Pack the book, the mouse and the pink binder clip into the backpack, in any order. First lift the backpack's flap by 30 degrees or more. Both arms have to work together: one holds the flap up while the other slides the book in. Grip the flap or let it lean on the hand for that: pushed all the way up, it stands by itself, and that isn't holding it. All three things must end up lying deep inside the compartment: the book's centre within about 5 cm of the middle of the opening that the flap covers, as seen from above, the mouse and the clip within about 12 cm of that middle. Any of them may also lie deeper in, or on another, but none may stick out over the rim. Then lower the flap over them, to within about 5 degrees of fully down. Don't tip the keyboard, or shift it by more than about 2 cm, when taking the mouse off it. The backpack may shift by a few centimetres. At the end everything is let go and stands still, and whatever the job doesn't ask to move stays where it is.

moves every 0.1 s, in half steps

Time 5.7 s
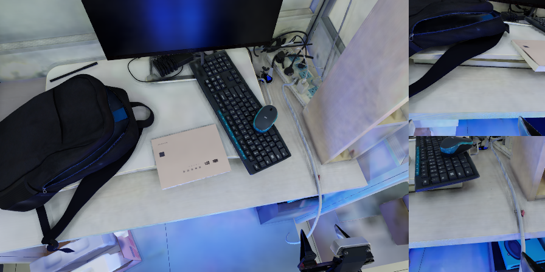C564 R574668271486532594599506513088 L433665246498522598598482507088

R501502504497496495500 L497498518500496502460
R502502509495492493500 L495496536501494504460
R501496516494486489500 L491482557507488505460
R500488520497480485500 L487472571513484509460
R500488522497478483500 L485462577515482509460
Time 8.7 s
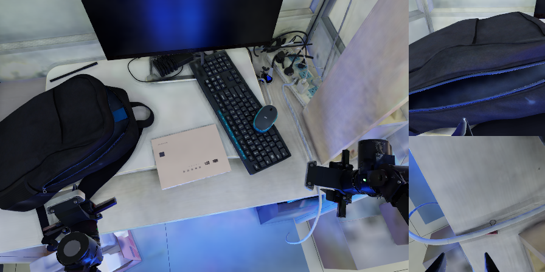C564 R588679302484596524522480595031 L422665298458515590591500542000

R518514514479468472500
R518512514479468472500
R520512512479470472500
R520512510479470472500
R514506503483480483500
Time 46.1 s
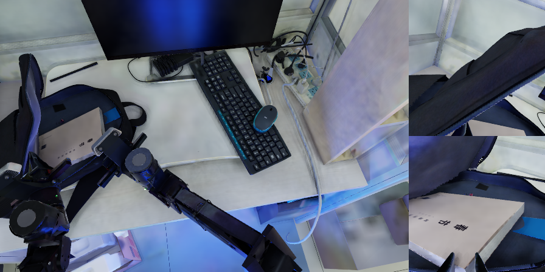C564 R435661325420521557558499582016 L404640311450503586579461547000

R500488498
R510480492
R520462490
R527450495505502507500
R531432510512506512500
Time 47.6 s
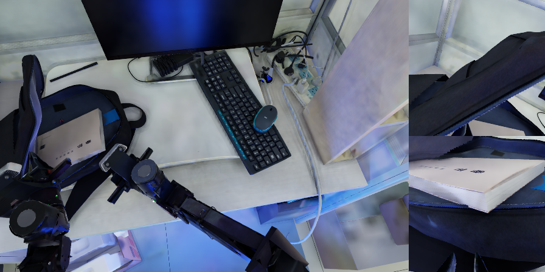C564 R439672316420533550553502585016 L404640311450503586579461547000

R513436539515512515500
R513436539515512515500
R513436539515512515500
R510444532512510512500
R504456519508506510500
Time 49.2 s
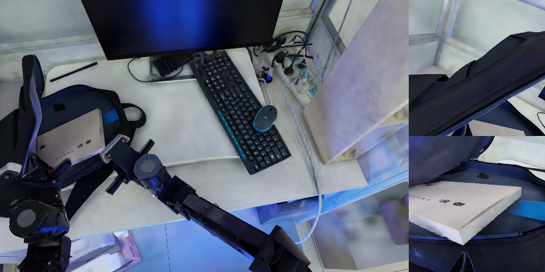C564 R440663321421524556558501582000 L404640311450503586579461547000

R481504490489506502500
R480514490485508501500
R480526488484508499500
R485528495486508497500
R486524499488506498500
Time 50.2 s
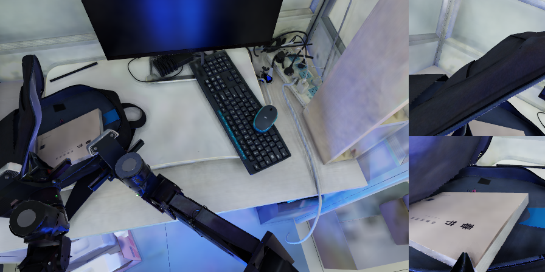C564 R433660322424526559563510577000 L404640311450503586579461547000

R494522511
R494524511
R494526511
R494528509
R496530509497500495500
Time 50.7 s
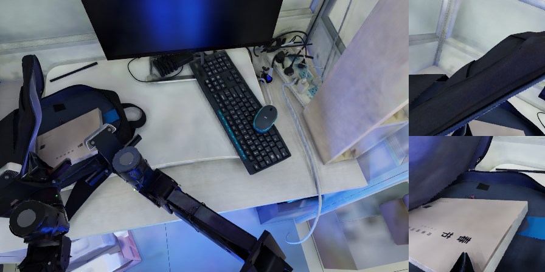C564 R432659325423525559563510577000 L404640311450503586579461547000

R497532507497500495500
R499532508495500493500
R500532502495500493500
R500534498495498493500
R500532498495498493500
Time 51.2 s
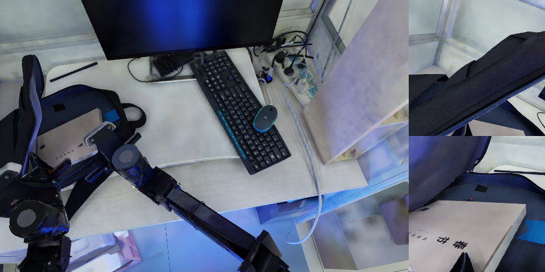C564 R431659327424524560563510577000 L404640311450503586579461547000

R500532498495498493500
R500532498495498493500
R500530498497500495500
R500528498497500495500
R500526498495500495500
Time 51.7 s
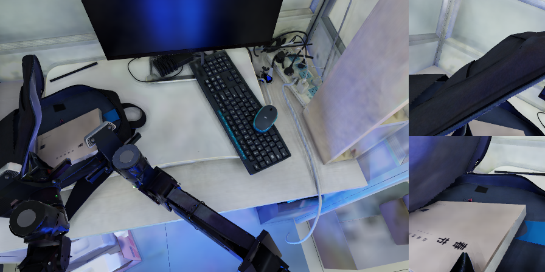C564 R431659327423524560563510577000 L404640311450503586579461547000

R501526496495500493500
R501524496497500493500
R500522498497500495500
R501522496497500495500
R501520496497498495500
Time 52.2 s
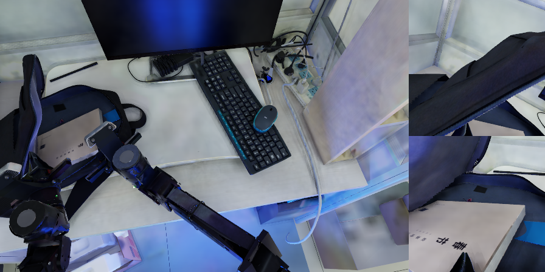C564 R431659327424524560563510577000 L404640311450503586579461547000

R501518496497498495500
R501518496495498495500
R501518496495498495500
R501516496
R498514498
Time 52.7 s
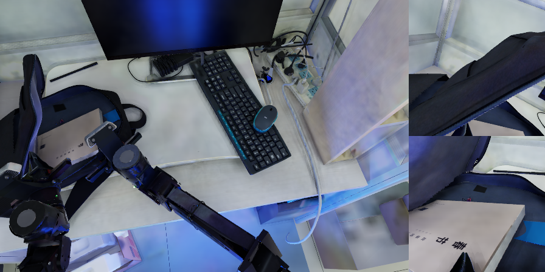C564 R432659327424524560564510577000 L404640311450503586579461547000

R498514498
R501516496
R500514498
R498512498
R498512498
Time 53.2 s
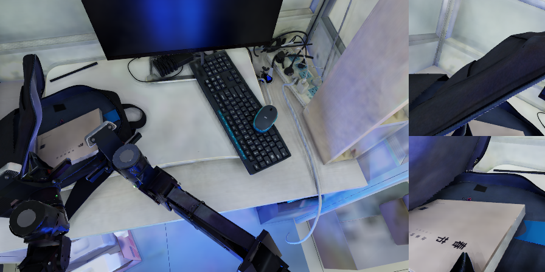C564 R432659327424524560563510577000 L404640311450503586579461547000

R500512498
R498512498
R498512498
R500512498
R500512498
R498512498
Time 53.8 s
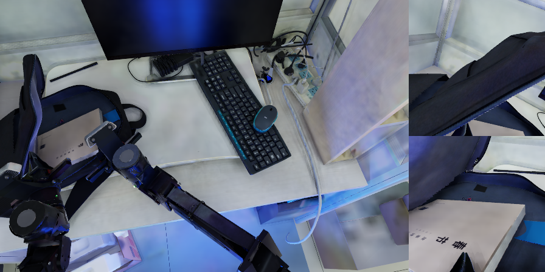C564 R432659327424524560563510577000 L404640311450503586579461547000

R498512498
R500510498496500499500
R500508498496502501500
R500504498491502504500
R500498498488504508500
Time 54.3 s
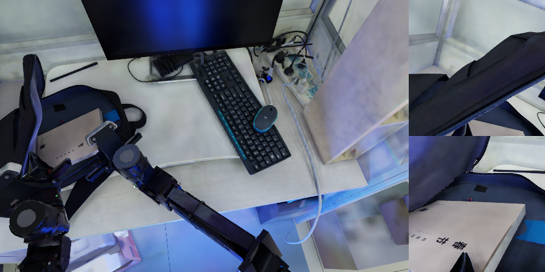C564 R432659327424524560564512576000 L404640311450503586579461547000

R501490496490502508500
R501482496493502507500
R499474496
R499464496501500504500
R501460492501500504500
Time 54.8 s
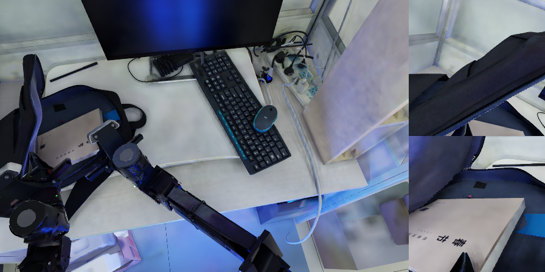C564 R432660327424527560565517574000 L404640311450503586579461547000

R502454488502500502500
R501452486500500500500
R501450482498500500500
R502452478498500500500
R501452476498500500500
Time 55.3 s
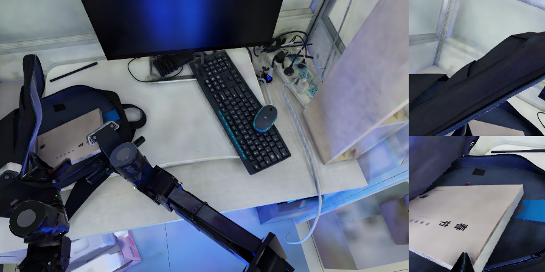C564 R434661323427538557566517573000 L404640311450503586579461547000

R500452478498500500500
R503442486500502502500
R501420496504502509500
R498408498508502514500
R496418499510502514500
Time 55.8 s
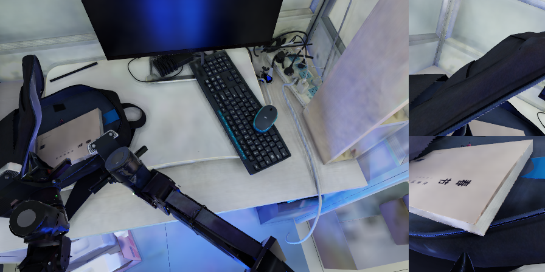C564 R437668317432553551567516572000 L404640311450503586579461547000

R494422501512502514500
R491426506511502516500
R490428510511504516500
R487426514513504519500
R485428515515504519500
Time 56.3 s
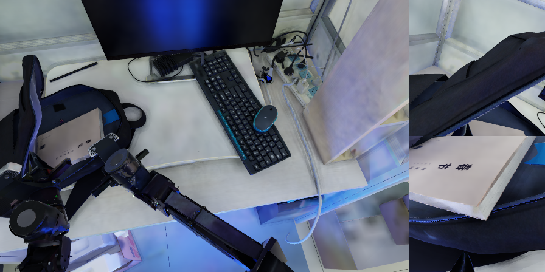C564 R438670316434557549568516572000 L404640311450503586579461547000

R484428517515504519500
R484430519515504519500
R484432519514504521500
R484434519516502521500
R484434521516502521500
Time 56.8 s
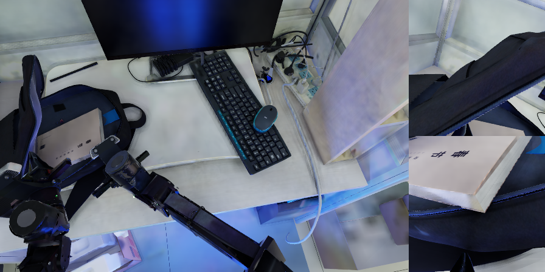C564 R438674316435558549568516572000 L404640311450503586579461547000

R482422521516502521500
R482416521516504521500
R484420517516504521500
R486422518517502519500
R486418518516502521500
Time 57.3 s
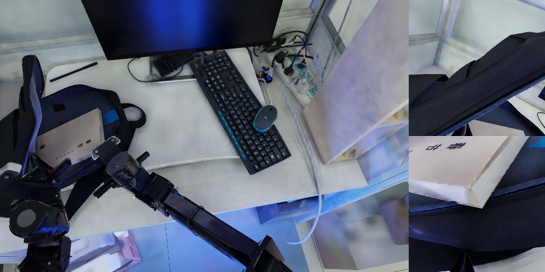C564 R437674316434557549568516572000 L404640311450503586579461547000

R484408519516502521500
R487424514513502519500
R494452509508502512500
R499484506503502505500
hold
